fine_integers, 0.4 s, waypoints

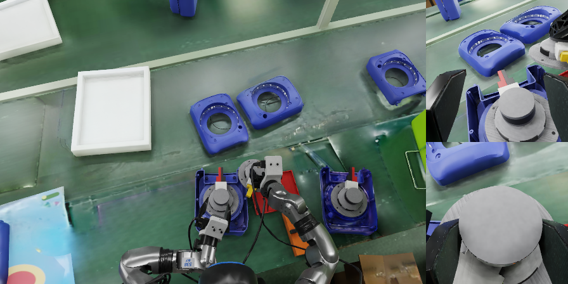R 411 -135 136, 75 16 -65, 3 -98 -21, 52. L 297 9 188, 95 -28 -16, -31 -92 -25, 60. Camera 47 34 1167, 42 -2 -91, -6 -100 0
41144,-13525,13645,-26785,806,-12072,5189,29669,926,18843,22897,-6301,20238,5989

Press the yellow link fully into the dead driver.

38433,-18031,12391,-27807,1937,-13526,1088,29542,886,18699,22919,-6307,20187,6029
